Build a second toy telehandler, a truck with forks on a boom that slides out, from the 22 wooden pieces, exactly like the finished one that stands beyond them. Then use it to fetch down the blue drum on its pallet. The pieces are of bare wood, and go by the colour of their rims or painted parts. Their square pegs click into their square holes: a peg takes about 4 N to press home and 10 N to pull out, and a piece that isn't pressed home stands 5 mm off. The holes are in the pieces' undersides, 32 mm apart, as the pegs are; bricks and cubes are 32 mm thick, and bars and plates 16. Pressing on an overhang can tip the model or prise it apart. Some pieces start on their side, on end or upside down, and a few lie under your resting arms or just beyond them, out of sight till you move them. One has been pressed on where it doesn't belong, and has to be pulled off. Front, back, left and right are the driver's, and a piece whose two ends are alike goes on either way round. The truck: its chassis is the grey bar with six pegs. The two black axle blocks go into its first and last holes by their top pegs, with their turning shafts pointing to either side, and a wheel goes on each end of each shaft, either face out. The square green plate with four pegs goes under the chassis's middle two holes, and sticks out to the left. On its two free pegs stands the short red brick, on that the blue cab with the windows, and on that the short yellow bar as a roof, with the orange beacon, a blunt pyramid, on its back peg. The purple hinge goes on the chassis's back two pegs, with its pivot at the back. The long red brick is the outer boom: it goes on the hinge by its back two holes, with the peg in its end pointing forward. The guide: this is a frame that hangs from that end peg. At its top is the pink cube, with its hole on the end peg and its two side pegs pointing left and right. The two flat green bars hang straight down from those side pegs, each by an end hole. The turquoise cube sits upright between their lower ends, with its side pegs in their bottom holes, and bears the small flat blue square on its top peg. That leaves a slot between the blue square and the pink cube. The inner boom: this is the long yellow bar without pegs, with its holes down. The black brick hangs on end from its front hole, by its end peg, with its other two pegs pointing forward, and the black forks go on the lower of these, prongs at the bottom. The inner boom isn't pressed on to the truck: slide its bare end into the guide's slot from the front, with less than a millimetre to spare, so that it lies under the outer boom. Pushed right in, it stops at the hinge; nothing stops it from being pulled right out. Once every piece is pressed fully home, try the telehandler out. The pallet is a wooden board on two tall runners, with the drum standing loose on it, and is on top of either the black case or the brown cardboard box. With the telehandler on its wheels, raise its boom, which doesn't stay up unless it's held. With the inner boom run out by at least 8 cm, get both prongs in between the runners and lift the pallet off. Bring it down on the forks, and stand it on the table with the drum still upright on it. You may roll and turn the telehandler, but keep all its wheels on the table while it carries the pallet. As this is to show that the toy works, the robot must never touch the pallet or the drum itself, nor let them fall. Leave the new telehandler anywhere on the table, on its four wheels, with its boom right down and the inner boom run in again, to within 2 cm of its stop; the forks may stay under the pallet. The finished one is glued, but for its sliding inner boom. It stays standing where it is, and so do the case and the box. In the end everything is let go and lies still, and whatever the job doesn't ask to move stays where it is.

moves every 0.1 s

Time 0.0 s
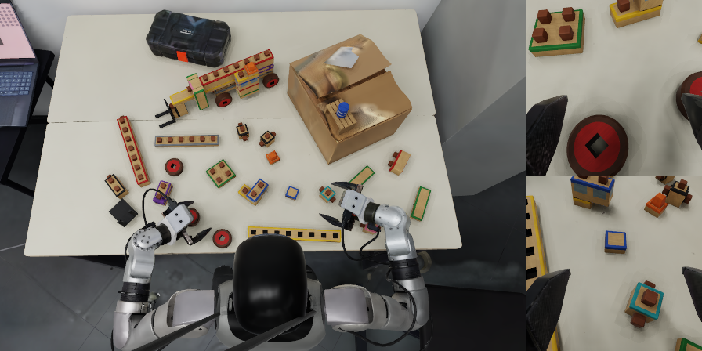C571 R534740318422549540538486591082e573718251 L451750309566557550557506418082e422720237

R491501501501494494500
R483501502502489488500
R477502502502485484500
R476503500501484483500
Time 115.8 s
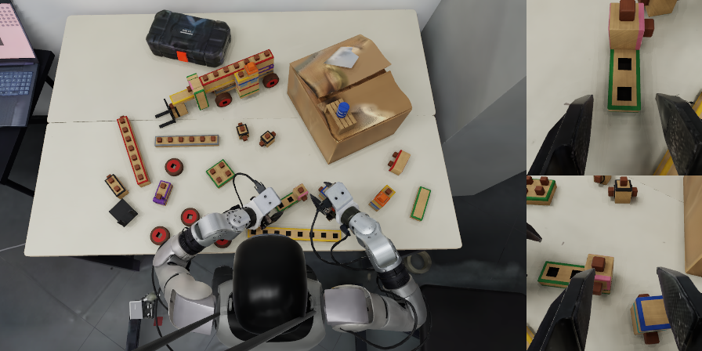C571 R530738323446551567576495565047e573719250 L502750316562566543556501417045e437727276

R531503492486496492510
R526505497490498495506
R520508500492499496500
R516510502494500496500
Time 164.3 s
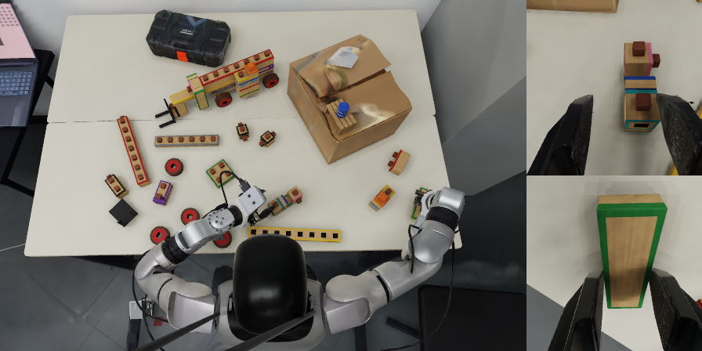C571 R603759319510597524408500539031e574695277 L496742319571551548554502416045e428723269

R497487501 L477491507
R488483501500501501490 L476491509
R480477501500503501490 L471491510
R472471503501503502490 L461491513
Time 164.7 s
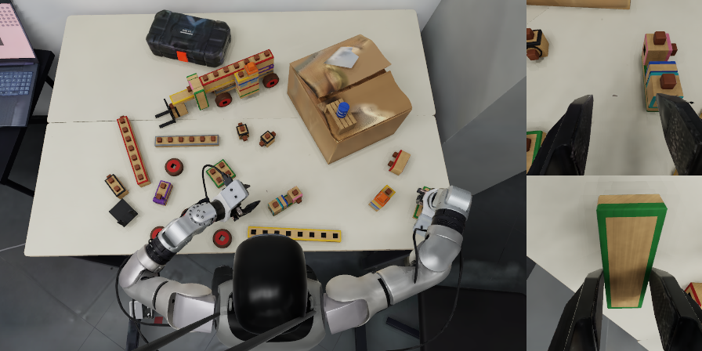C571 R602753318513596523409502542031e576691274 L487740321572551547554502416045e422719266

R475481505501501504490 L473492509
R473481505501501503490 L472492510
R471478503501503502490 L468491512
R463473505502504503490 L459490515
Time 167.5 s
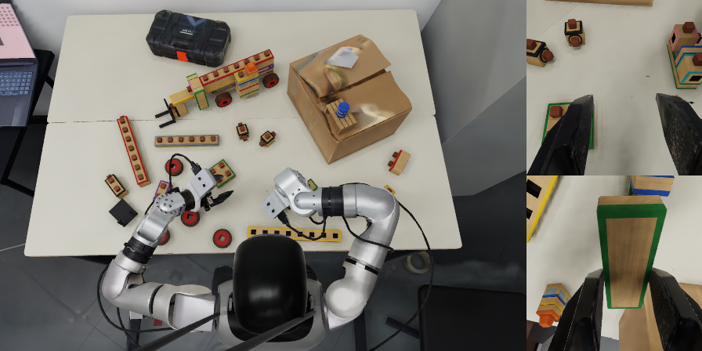C571 R517736320522597514441501581031e549682299 L470735327573550547555500416045e417711261

R484511503501504501490
R482510503502503501490
R485507504502502501490e482497504
R487505504502502501490e484493503
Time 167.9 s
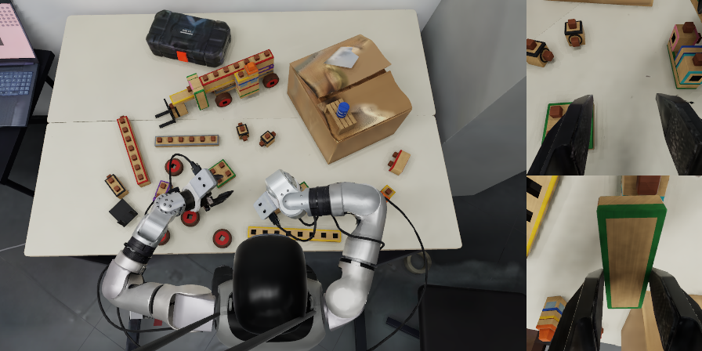C571 R512740320522597513444501583031e543683301 L470735327573550547555500416045e417711261

R489503503
R490504502
R489502504
R489502503502500501490
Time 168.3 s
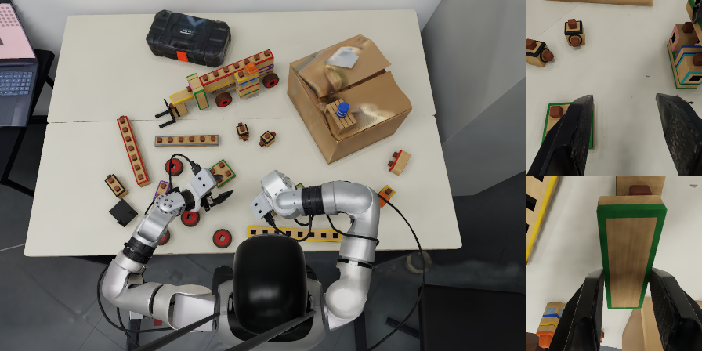C571 R510742320523597513446502584031e540683301 L470735327573550547555500416045e417711261

R489502503e488496501
R492501503e491494501
R494499502
R495498502
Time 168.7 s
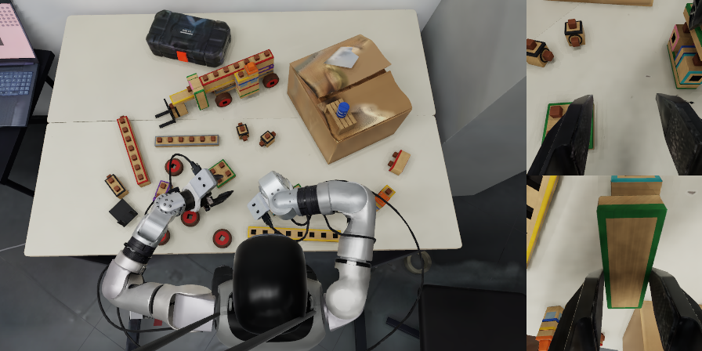C571 R509744320523597512446502584031e538682301 L470735327573550547555500416045e417711261

R495496503
R495496504
R494496504
R496497503
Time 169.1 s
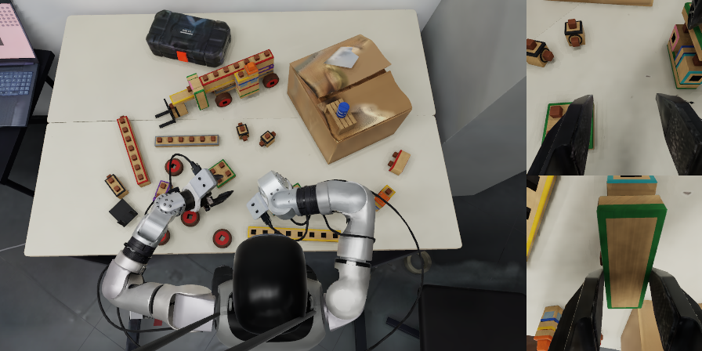C571 R508743320523596513446501584031e537682301 L470735327573550547555500416045e417711261

R497498502
R497498501
R498499500
hold
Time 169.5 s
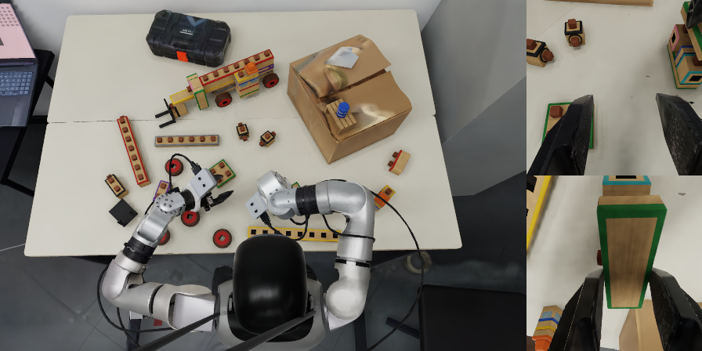C571 R508743321522597514446500584031e537682302 L470735327573550547555500416045e417711261

hold
hold
R501503500501501500490
R502505500502501499490
R502507499
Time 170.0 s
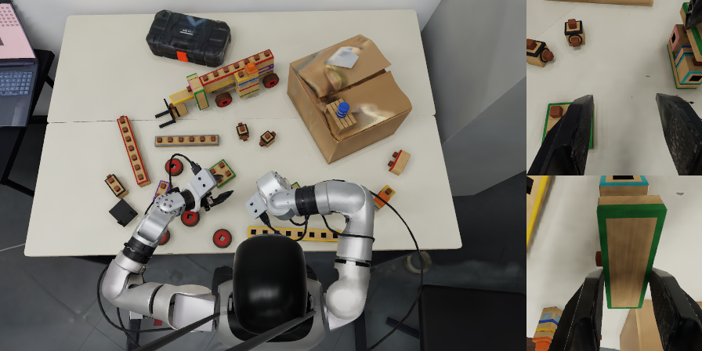C571 R508743321522596515446499584031e537682302 L470735327573550547555500416045e417711261

R502507500
R502506500
R502505501
R502506502
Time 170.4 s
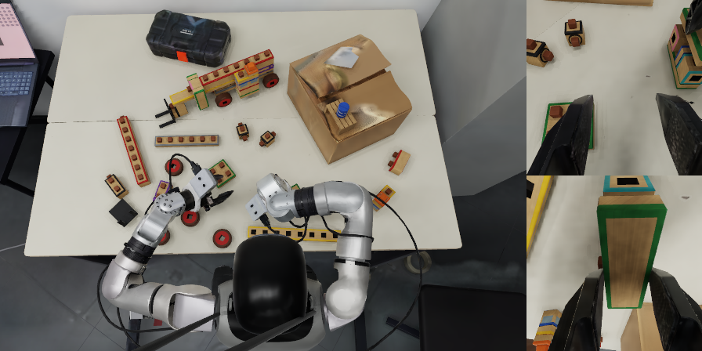C571 R508745320522596515446500584031e536683302 L470735327573550547555500416045e417711261

R501507502
R501505502
R502505501
R502505500
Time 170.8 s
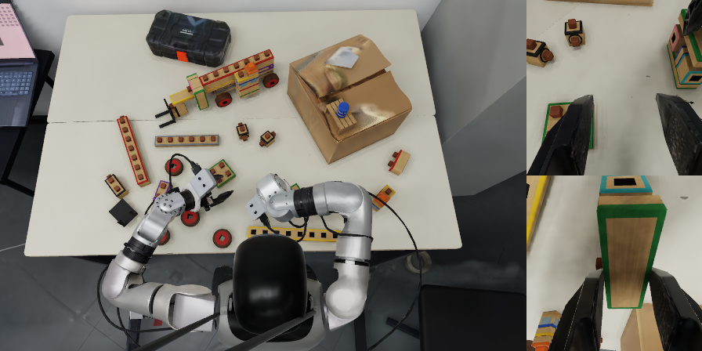C571 R508746321522596515447499585031e536684302 L470735327573550547555500416045e417711261

R502504500
R502505500
R502505500
R502504500
R502505500
R502501500
R501497500
R502498500
R502498500
R502500500
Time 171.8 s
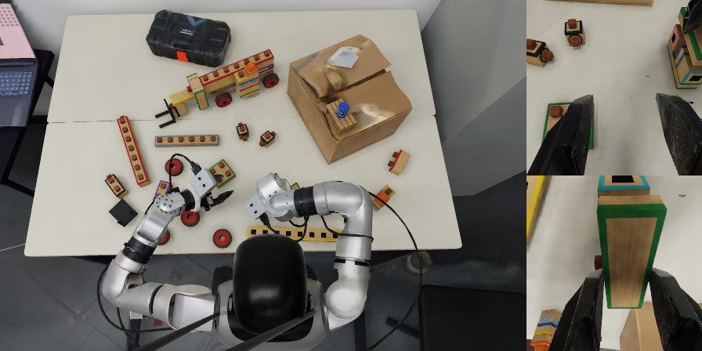C571 R508745321522596516447498585031e536683302 L470735327573550547555500416045e417711261

hold
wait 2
R502500499
R503501499
R503502500
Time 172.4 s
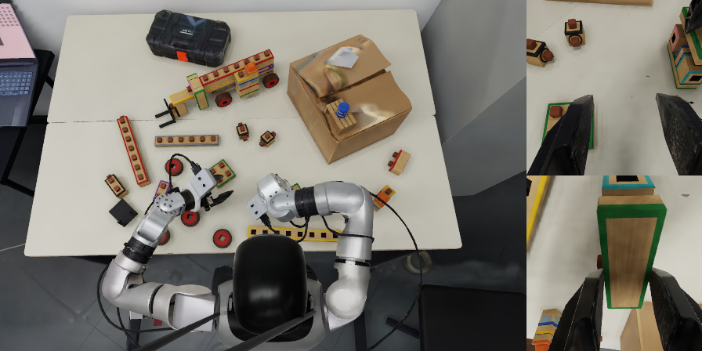C571 R508745320523596516446499584031e537683302 L470735327573550547555500416045e417711261

R502502501
R501504500
R501506499
R501506500
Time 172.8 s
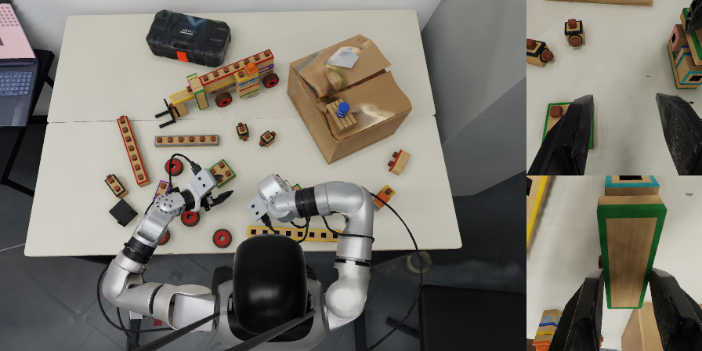C571 R509746320523596515447499585031e537684302 L470735327573550547555500416045e417711261

R500505500
R500505499
R501505499
R501505498
R501505498
R501505498
R501505498
R500501500
R499497501498500499490
R499497501
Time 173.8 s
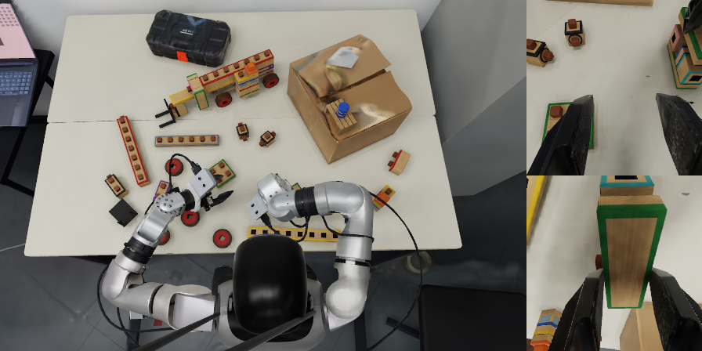C571 R508745321523596516446499584031e537684302 L470735327573550547555500416045e417711261

R499498500
hold
hold
hold
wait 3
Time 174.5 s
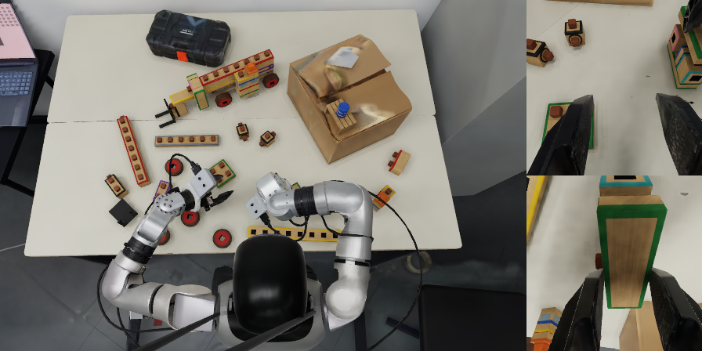C571 R508745321523596515446500584031e536683302 L470735327573550547555500416045e417711261

R500501499
R500502499
R500502499
R500503498
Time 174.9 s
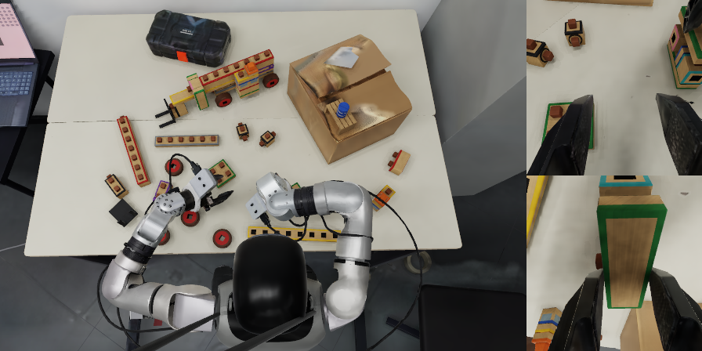C571 R508745321523596515447500585031e536683302 L470735327573550547555500416045e417711261

R501505498
R501507498
R501506498
R501504498
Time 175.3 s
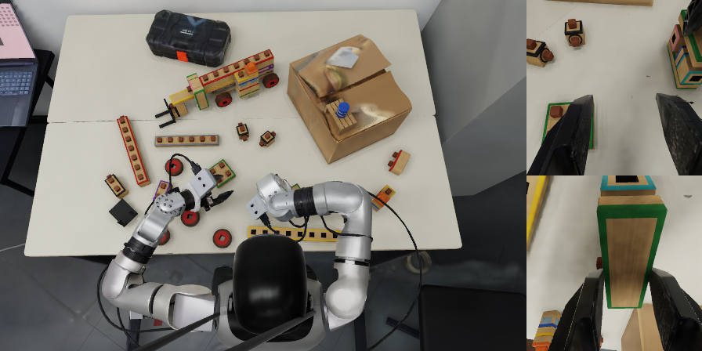C571 R508746321523596515447500585031e536684302 L470735327573550547555500416045e417711261

R501503499
R501502499
R501502499
R501502498
R501502499
